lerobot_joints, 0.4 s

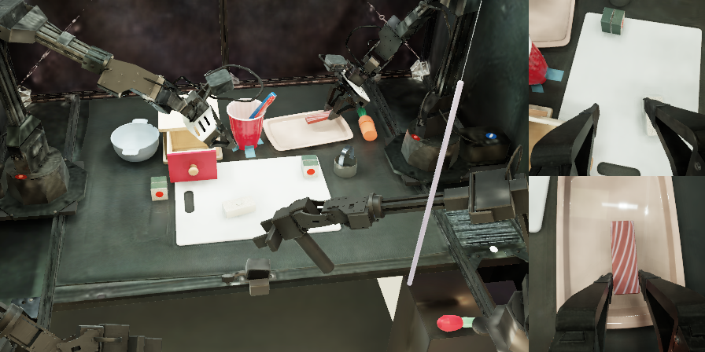R joints -71 -4 56 61 46 -125, 191 -255 48, -9 64 -76, 99 14 1, 24. L joints -18 -5 29 -137 -35 118, -50 31 165, 19 -66 -73, -97 -26 -2, 43. Camera -1133 91 938, 77 -10 -63, -13 -99 0
{"right_j1.pos": -71.0, "right_j2.pos": -3.9, "right_j3.pos": 56.0, "right_j4.pos": 61.0, "right_j5.pos": 46.2, "right_j6.pos": -125.5, "right_grip.pos": 38, "left_j1.pos": -18.1, "left_j2.pos": -4.7, "left_j3.pos": 29.0, "left_j4.pos": -137.1, "left_j5.pos": -35.4, "left_j6.pos": 117.9, "left_grip.pos": 70}

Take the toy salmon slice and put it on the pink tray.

{"right_j1.pos": -73.4, "right_j2.pos": 0.7, "right_j3.pos": 54.9, "right_j4.pos": 62.2, "right_j5.pos": 49.8, "right_j6.pos": -131.7, "right_grip.pos": 15, "left_j1.pos": -18.1, "left_j2.pos": -4.7, "left_j3.pos": 29.0, "left_j4.pos": -137.1, "left_j5.pos": -35.4, "left_j6.pos": 117.9, "left_grip.pos": 72}
